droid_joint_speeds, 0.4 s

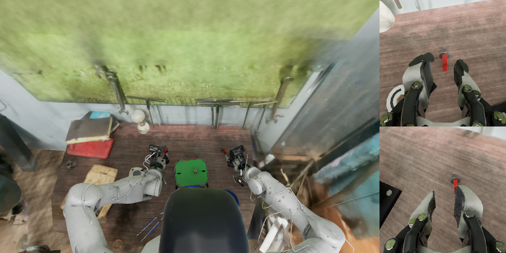R joints -35 -30 11 -90 -16 1 1, 535 -212 79, 74 50 -45, 51 -86 -11, 27. L joints 15 -56 25 -88 -21 40 30, 554 147 59, 90 -15 -42, -16 -99 0, 27. Camera 78 20 1211, 49 -1 -87, 1 -100 2

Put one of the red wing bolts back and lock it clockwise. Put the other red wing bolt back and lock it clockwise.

[0.06, -0.08, -0.05, 0.19, -0.17, -0.11, 0.02, 0.77, 0.00, 0.01, 0.00, -0.01, 0.00, 0.00, 0.00, 0.77]
